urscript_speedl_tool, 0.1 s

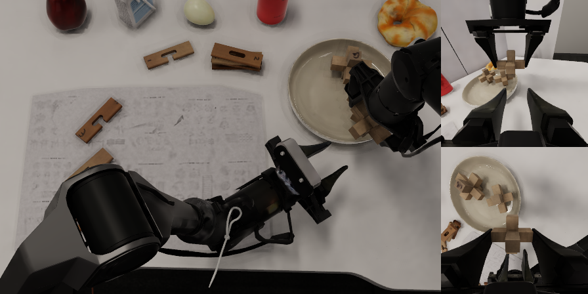R 244 733 336, 0 99 14, 56 11 -82, 69. L 182 768 284, 81 22 54, 53 11 -84, 37. Camera 859, 1 93 37, 100 -1 0

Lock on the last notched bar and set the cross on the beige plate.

speedl(in_tool([0.024, -0.121, 0.013, 0.00, 0.09, -0.28]), a=5) # right
rq_move(111) # right
speedl(in_tool([-0.028, -0.112, -0.063, 0.07, -0.39, 0.04]), a=5) # left
rq_move(152) # left
